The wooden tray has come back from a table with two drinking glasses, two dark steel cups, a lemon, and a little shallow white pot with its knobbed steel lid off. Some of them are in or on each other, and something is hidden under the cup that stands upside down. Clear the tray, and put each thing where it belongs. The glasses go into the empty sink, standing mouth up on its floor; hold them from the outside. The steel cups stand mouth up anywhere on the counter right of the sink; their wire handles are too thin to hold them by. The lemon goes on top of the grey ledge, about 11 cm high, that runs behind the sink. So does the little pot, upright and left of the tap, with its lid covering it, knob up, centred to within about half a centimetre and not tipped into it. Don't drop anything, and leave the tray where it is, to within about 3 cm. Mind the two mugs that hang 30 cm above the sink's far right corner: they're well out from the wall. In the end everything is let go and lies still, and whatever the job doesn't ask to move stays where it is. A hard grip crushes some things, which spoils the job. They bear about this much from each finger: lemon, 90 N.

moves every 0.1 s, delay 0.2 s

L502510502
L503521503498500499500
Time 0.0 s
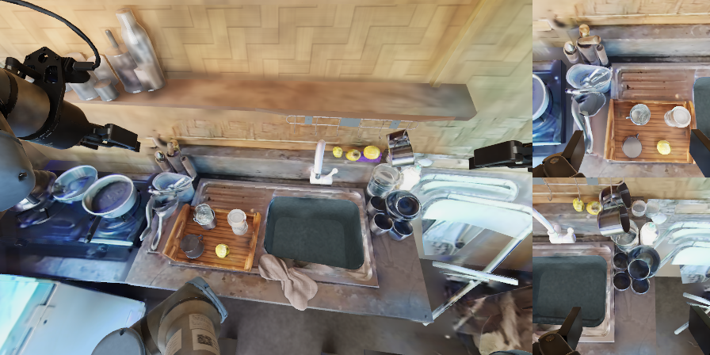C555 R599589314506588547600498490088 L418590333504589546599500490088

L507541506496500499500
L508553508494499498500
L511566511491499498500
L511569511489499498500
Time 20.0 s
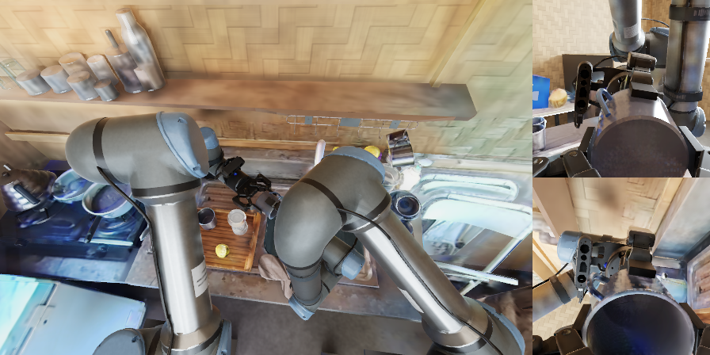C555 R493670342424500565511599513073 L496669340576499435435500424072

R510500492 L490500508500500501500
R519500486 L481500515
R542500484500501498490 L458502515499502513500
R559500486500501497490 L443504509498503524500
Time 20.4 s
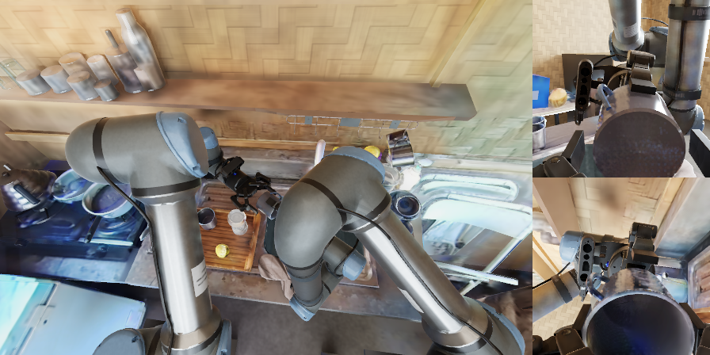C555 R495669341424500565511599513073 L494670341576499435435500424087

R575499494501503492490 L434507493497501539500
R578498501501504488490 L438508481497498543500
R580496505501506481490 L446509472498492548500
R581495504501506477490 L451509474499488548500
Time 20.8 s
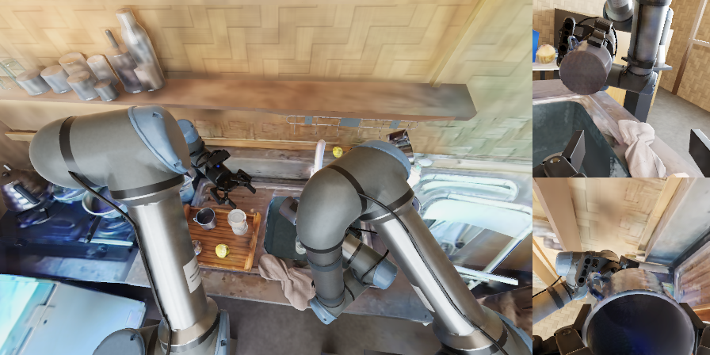C555 R516669337425504566517598514073 L475672342571522433437477426087

R580496500501506470490 L456509475500481547500
R579497498500505466490 L457509476501477545500
R576500492498503461490 L459510477503472543500
R574501489496501459490 L460511478504469542500
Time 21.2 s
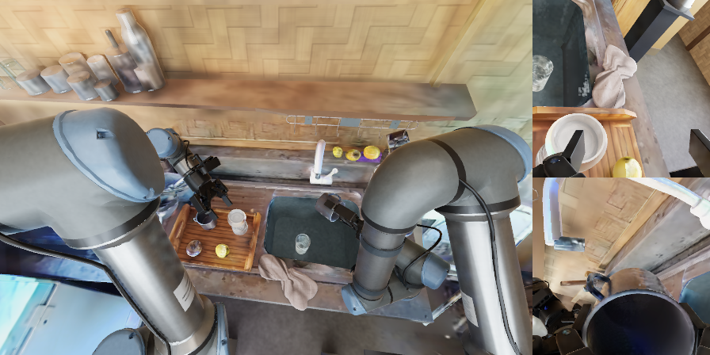C555 R545668338435525572547587512073 L457676333557560444475448419087

R570505483492498459490 L460513480506465538500
R566507480490496460490 L460515481508463536500
R562513474486492462490 L458518483510461533500
R560517471483489462490 L456521484511460532500
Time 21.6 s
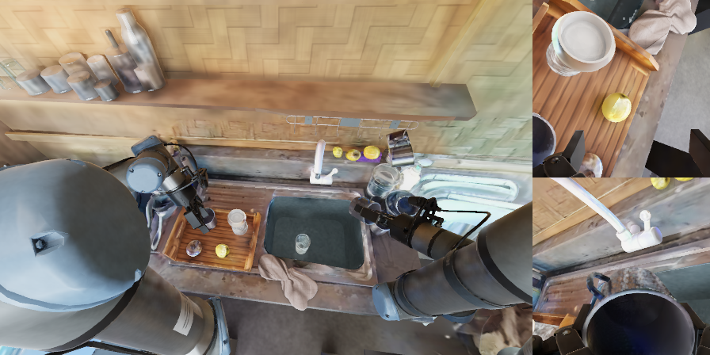C555 R568668334454554570581558508073 L444680326539585463527452417087

R556526468479485466490 L458531489512460527500
R552533467476483469490 L461538493513462523500
R543547467473481475490 L476538498510474514500
R536554469472480479490 L488533499505485508500
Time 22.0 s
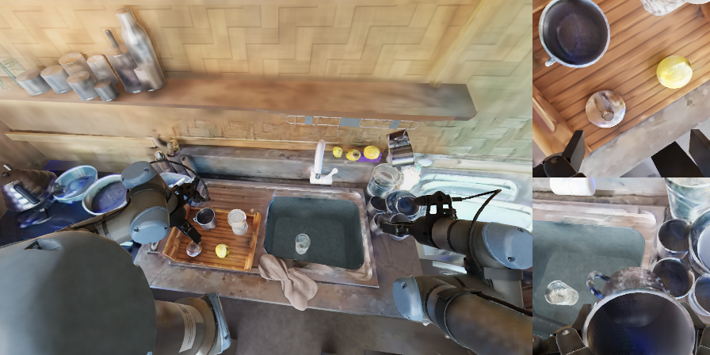C555 R592676323482586547598513514073 L427690321510599492582488444087

R523564476473481487490 L499519500501496503500
R516566483475482491490 L500508499
R507555491483488496490
R504541496490492497490
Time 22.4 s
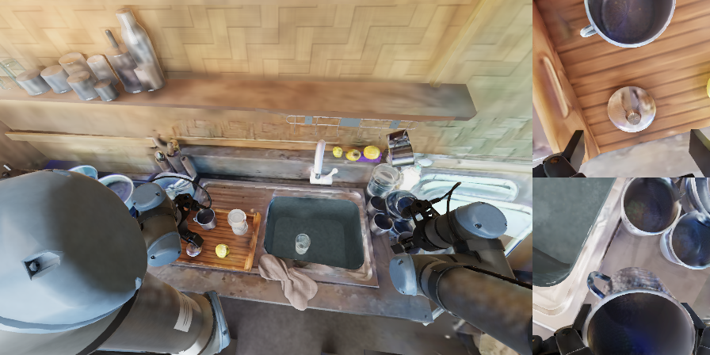C555 R604696312497599513593498536073 L422700320500600500592500460087

R500520499497498499490
R500509500
hold
hold
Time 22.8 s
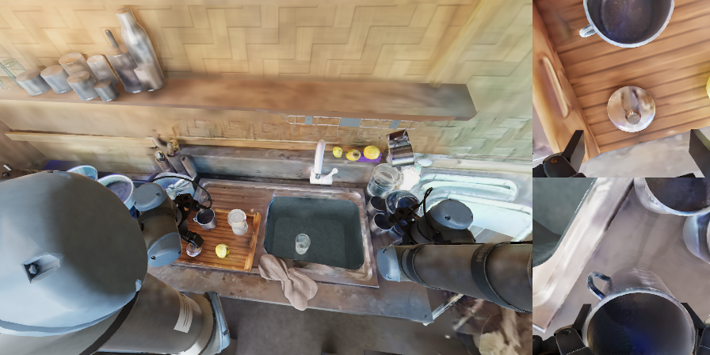C555 R606709311500600500589500545073 L422700320500600500592500460087

hold
R500506499 L500503499500508500460
R500512499 L500505499500517500460
R500516499 L500509499500534500460
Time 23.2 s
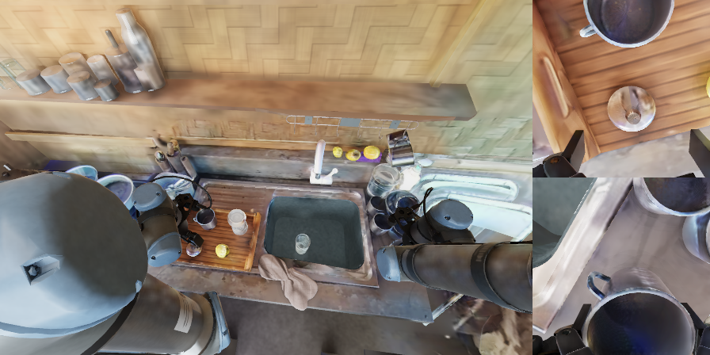C555 R606710311500600500590500545073 L422700320500600500591500459087

R500515500 L500510500500545500466
R500511500 L500511500500555500481
R500507499 L500510500500558500492
R500503500 L501509499500559499500
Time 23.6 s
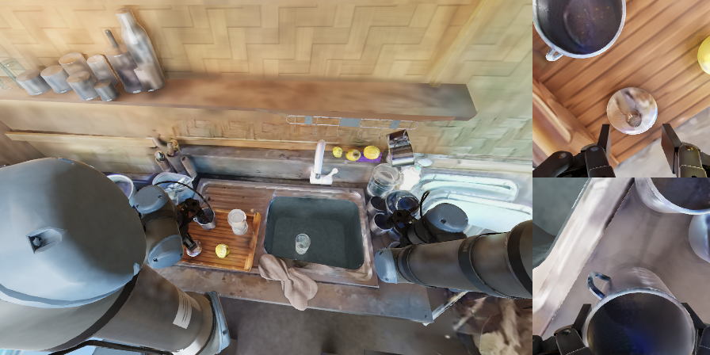C555 R606714311500600500590500545073 L422702320499600500566501425042

L501509499500559499500
L501510500500558500500
L501511500500558500500
L501511500500550500500
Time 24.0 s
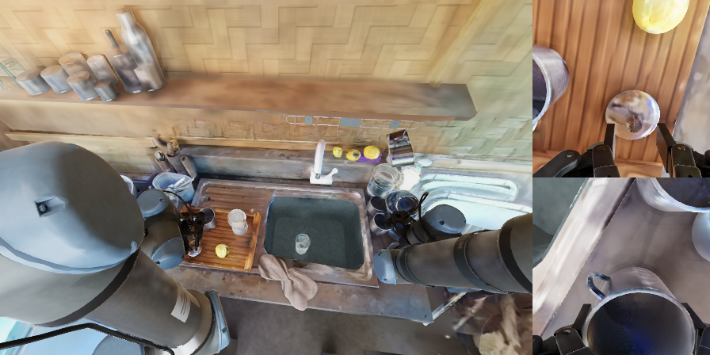C555 R606716311500600500590500545073 L422706320500600501497501400038

L500511500499542500500
L500511500500522500500
L500510500500509500500
L500507500
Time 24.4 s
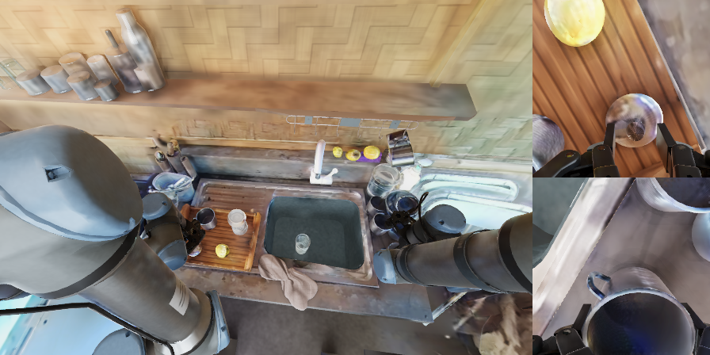C555 R606716311500600500590500545073 L422709320500600500444500417038

L501505500
L501503500
L501502500
hold
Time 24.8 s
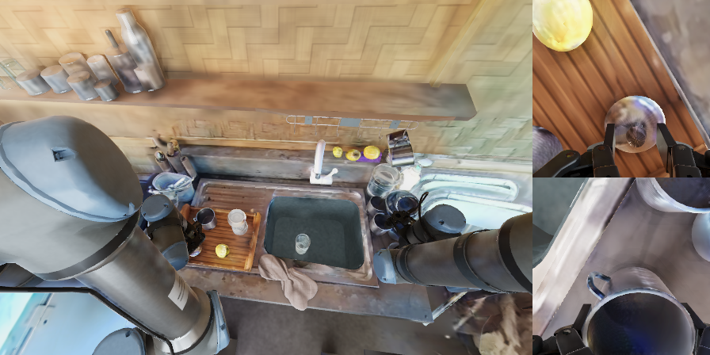C555 R606716311500600500590500545073 L422712320500600500438500422038

hold
hold
R500500500499499500490 L500500500500500500462
R500501500 L500499500500500500462
R500502499 L500499500500500500463
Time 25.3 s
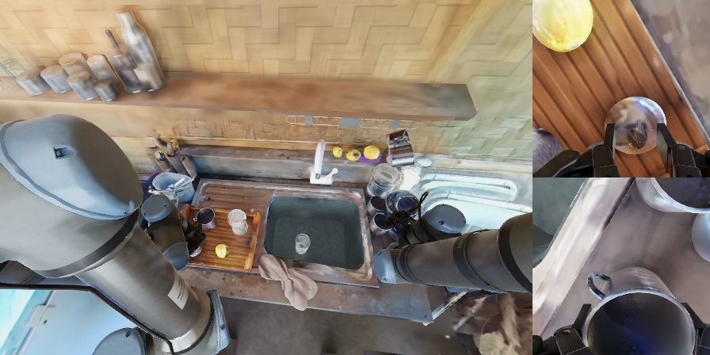C555 R606716311500600500589500545073 L422712320500600500438500421038

R500502499 L500499500500500500477
R500502499 L500499500500500500482
R500502499 L500499500500500500482
R500503499 L500500500500500500482
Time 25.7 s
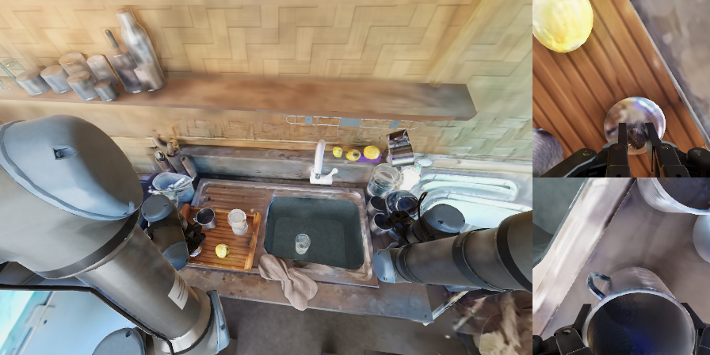C555 R606716311500600500589500545073 L423712320500600500438500421018

R500503499
R500503499
R500502499
R500500500
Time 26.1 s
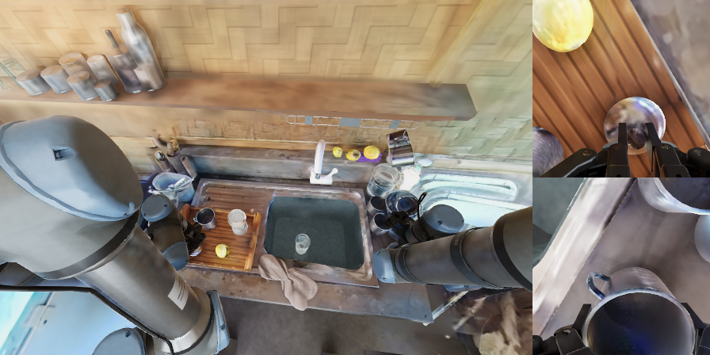C555 R605717311500600500589500545073 L422712320500600500438500421018

hold
R500499500
R500498499
R500497499
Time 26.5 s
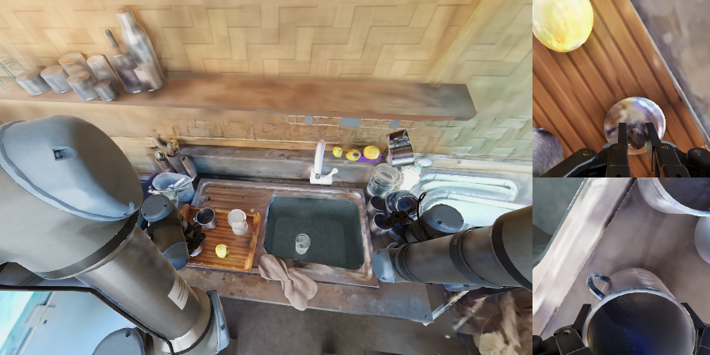C555 R605717311500600500589500545073 L423712320500600500438500421018

R500498500
hold
hold
hold
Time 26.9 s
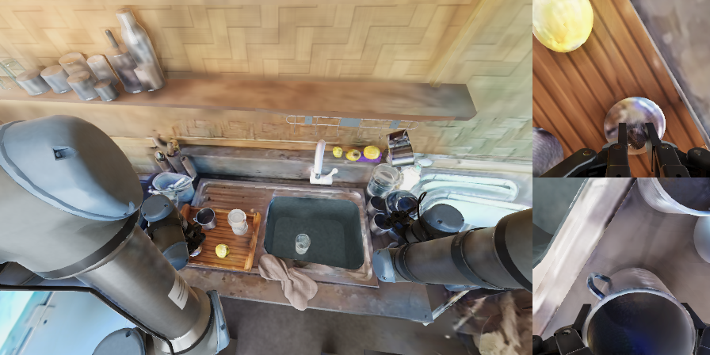C555 R605716311500600499589500545073 L423712320500600500438500421018

R500499500501500500515 L500489500
R500499500501500500515 L500478500500499500490
R500499500501500500515 L506467503500480501490
R500499500500500500510 L512465505499462502490
R500490500 L519468506498446503490
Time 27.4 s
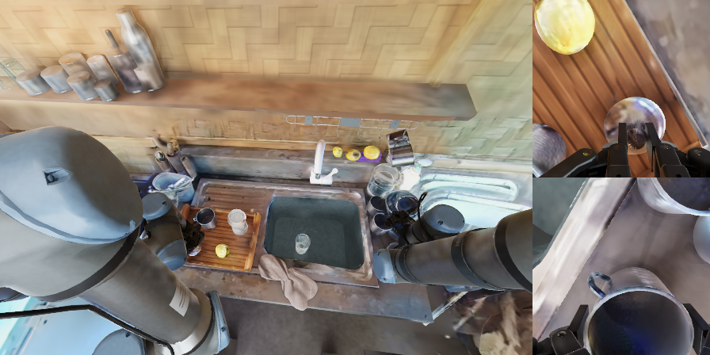C555 R605716311500600500589500545077 L423709319501600500438500421018

R500481500 L520472506498444503490
R496463501 L521478505498442504490
R493452501 L520480504499442504490
R477445502 L520482504499442505490
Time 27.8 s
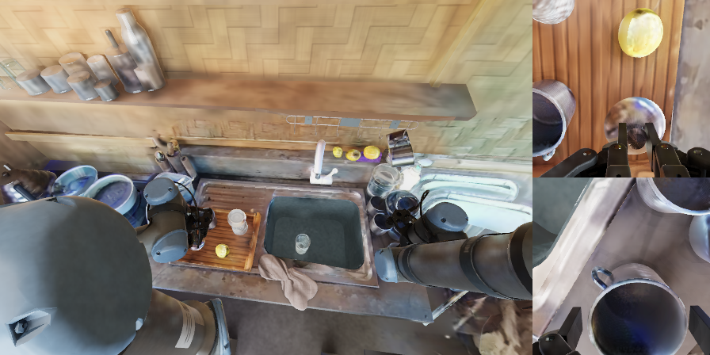C555 R605713311500600500589500545088 L429698321499600497490497401018

R464448501 L520483503500442506490
R450452501 L520483504500443507490
R448455501 L520484503501443508490
R449460502 L520483504501443508490
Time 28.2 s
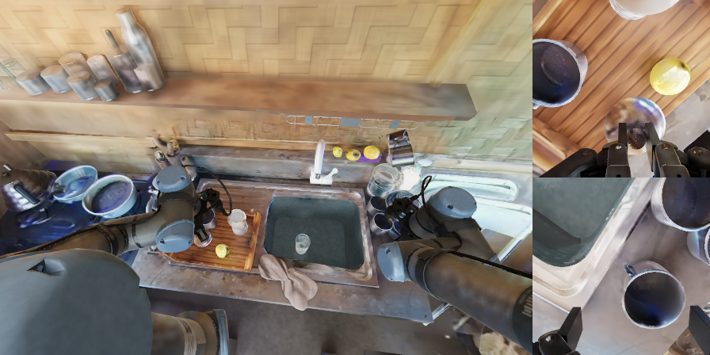C555 R596694311500600500589500545088 L437691322496600493567497426018

R453463502 L521484504502442508490
R465471501 L523483505503443509490
R475478501 L525484505504443510490
R489490501 L527483508504446510490
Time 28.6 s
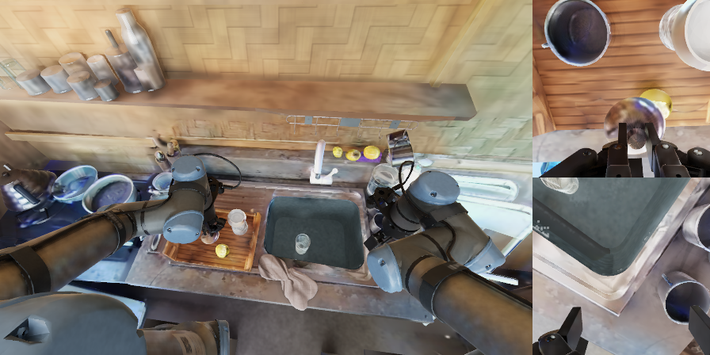C555 R580681311500600500589500545088 L444686323493599490598505480018

R495496501 L527485509505449509490
L523489513504463507490
L518494515503475505490
L509497511501490502490
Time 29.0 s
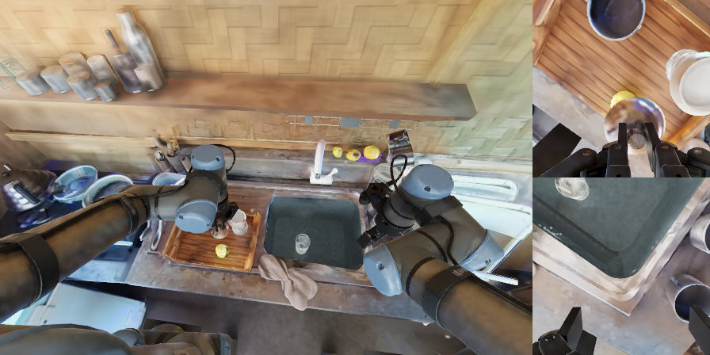C555 R574675311500600500589500545088 L454680325488599488583516553018

L504499505500496501490
L499499500
hold
hold
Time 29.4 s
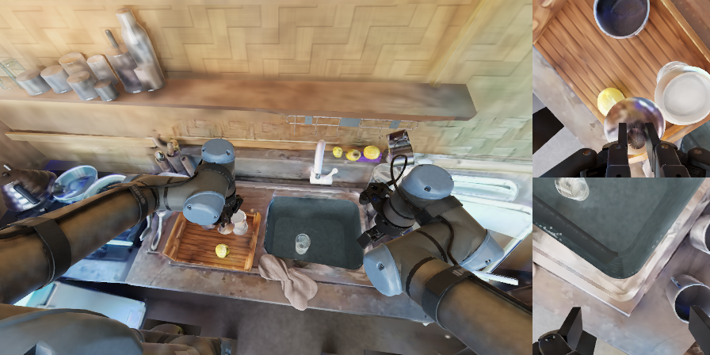C555 R574675311500600500589500545088 L458679328487598487574518565018

L500499502
hold
hold
hold
hold
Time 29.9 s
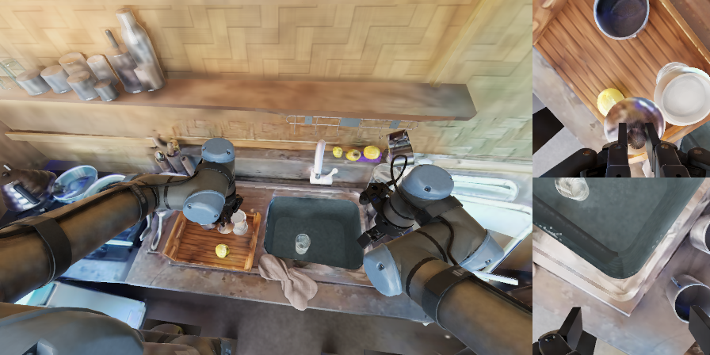C555 R574675311500600500589500545088 L458679328487598487574518565018

L505500509
L509501517501500500490
L515503527
L517505530
L515512527
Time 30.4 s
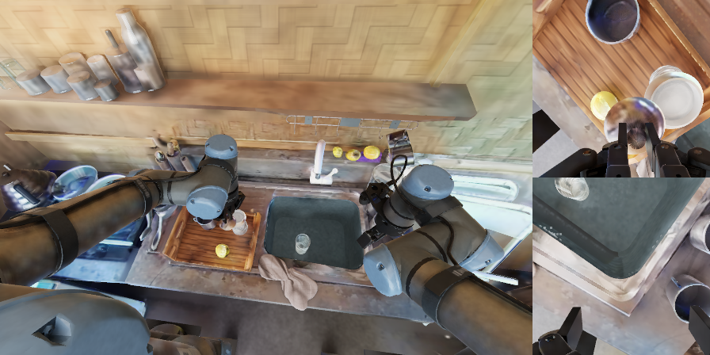C555 R574675311500600500589500545088 L460679332487598488574518565018

L511518519
L506517508
L503510504
L501504500
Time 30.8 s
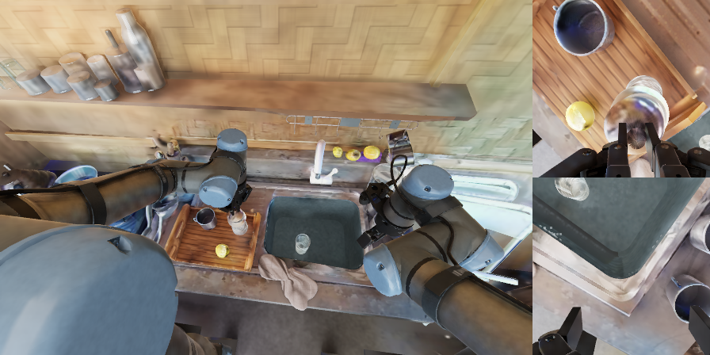C555 R574675311500600500589500545088 L464683341487598488574518565018

L500502499
hold
hold
hold
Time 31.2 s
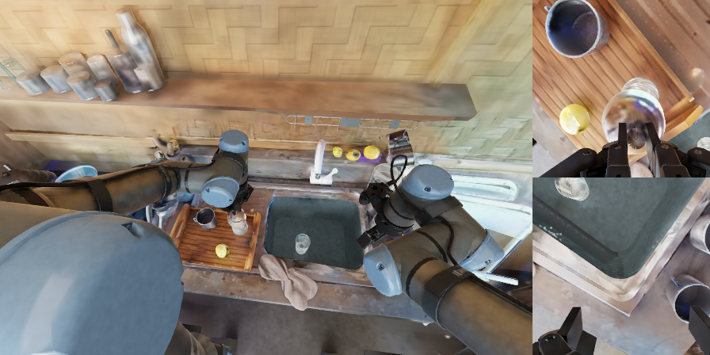C555 R574675311500600500589500545088 L465684342487598488574518565018

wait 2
L500501499
L501502499
L501502500
L500502500
L500502500
L500502500
L500502500
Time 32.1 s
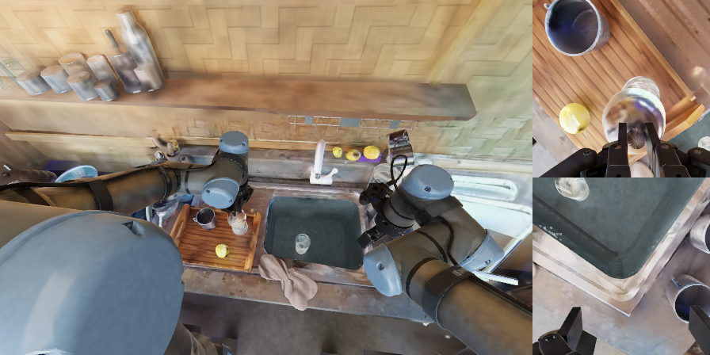C555 R574675311500600500589500545088 L465685341487598488574518565018

L500502500
L500503500
L500503500
L500503500
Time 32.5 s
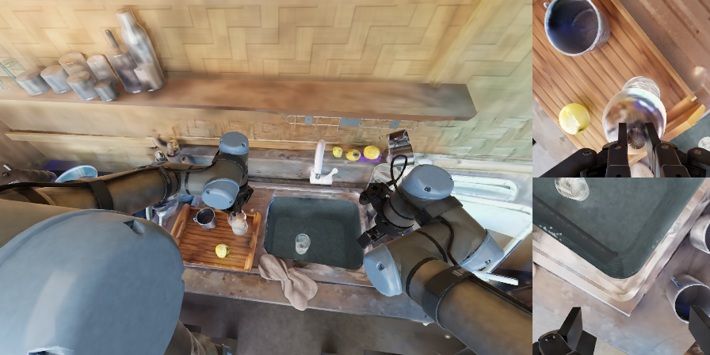C555 R574675311500600500589500545088 L465686341487598488574518565018

hold
hold
L500502500
L500502500
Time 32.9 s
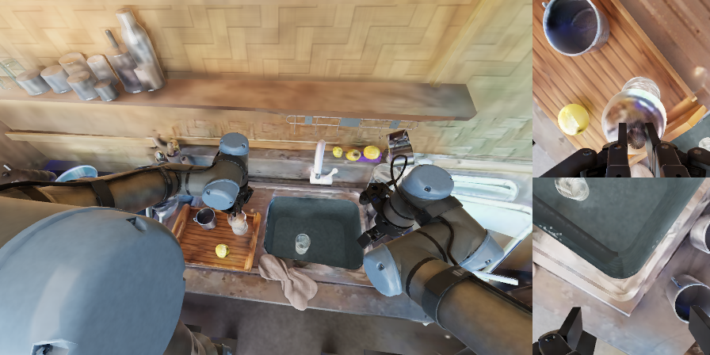C555 R574675311500600500589500545088 L465686341487598488574518565018

L499503500
L500500500
hold
L500499499
L501498500
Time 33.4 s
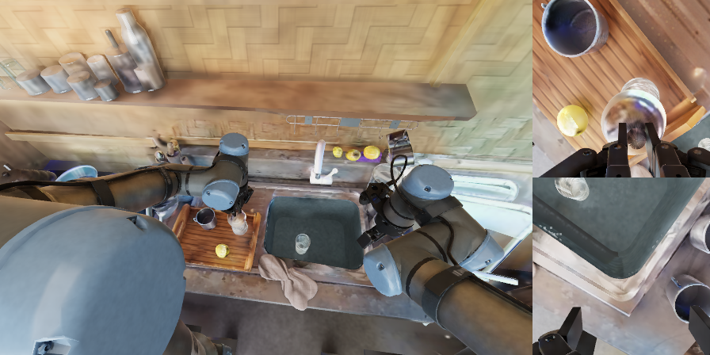C555 R574675311500600500589500545088 L465687341487598488574517565018

L501497500
L501498501
L500498502
L500498502
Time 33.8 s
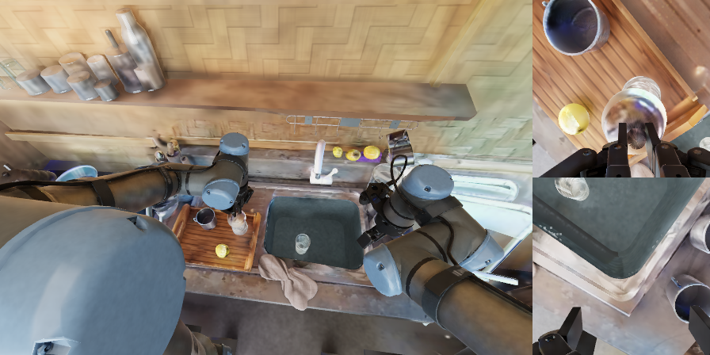C555 R574675311500600500589500545088 L465686341487598488574518565018

hold
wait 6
L500500500500500500540
L500500500500500500540
L499501500506503502540
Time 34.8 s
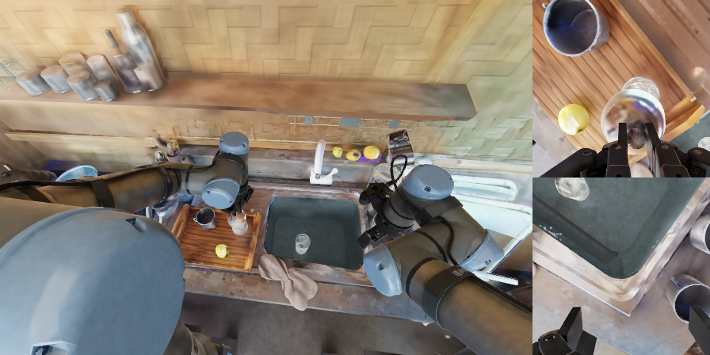C555 R574675311500600500589500545088 L465686341487598488574518565018

L499502501511506504540
L497503501522512507540
L497504502528515509537
L496504501533518510526
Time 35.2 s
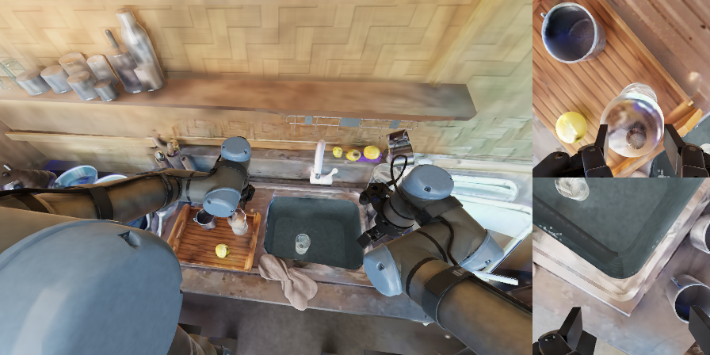C555 R574675311500600500589500545088 L464686342485599495575515564050

L496505502534518511514
L496515501524513508500
L498524499515508506500
L499522499505503502500
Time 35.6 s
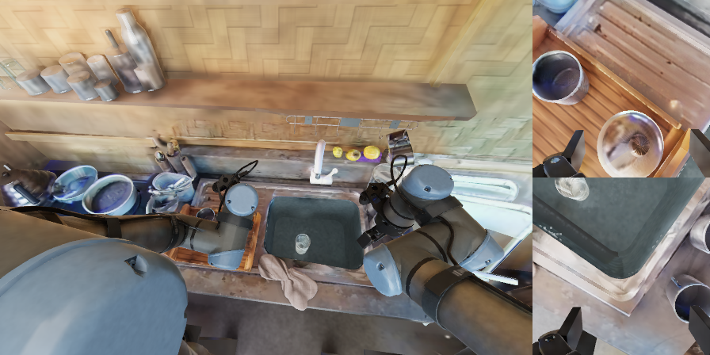C555 R574675311500600500589500545088 L463687343477590536586502551087

L500515498
L499507499
L500506498
L500503498
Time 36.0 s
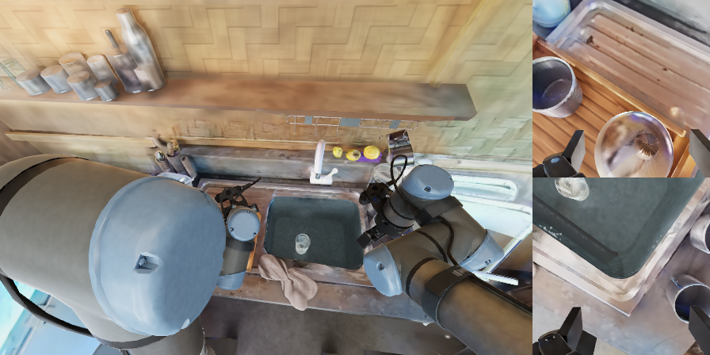C555 R574675311500600500589500545088 L463693344476583549589499545087

L500503498
L500502499
L500502499
hold
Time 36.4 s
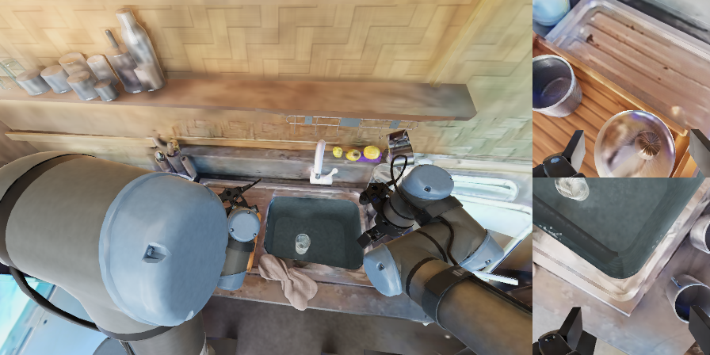C555 R574675311500600500589500545088 L463694344476583549589500545087

hold
L500501499500500500460
L500500499500500500460
L500500500500500500460
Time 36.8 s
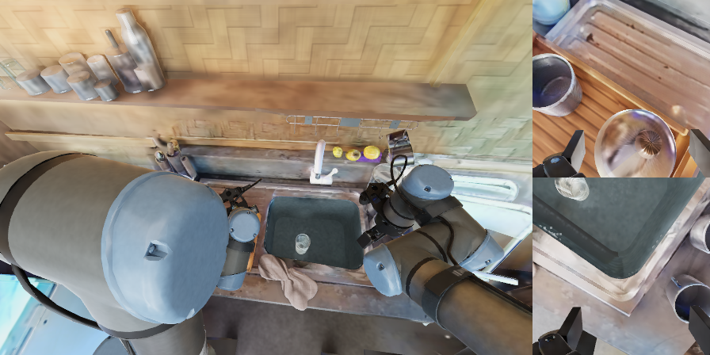C555 R574675311500600500589500545088 L463694343476584549589500545087

L500499500500500500460
L500499500500500500460
L500499500500500500460
L500499501500500500460
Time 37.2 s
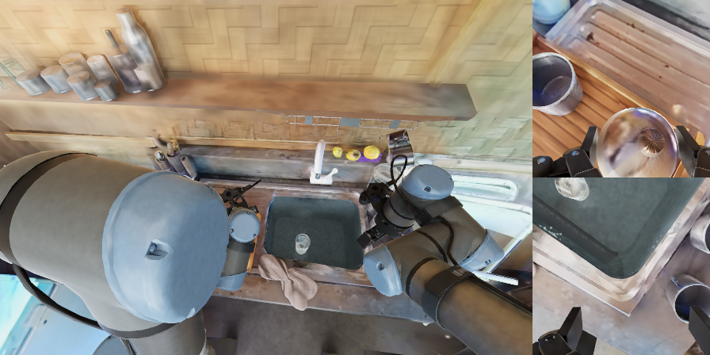C555 R574675311500600500589500545088 L463695343476584549589500545067

hold
L500488501
L500476502
L502463519500504500490
